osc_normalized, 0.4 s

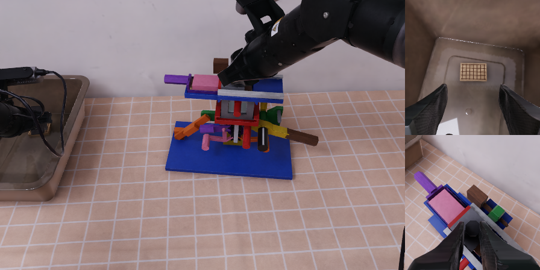R 464 -33 210, 52 39 -76, 61 -79 1, 15. L 504 390 60, 61 8 -79, 13 -99 0, 61. Camera 14 18 543, 68 2 -73, -1 -100 -3

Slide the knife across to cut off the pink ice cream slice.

[0.004, 0.013, 0.000, 0.000, 0.000, 0.000, 0.89, 0.000, 0.000, 0.000, 0.000, 0.000, 0.000, -0.19]
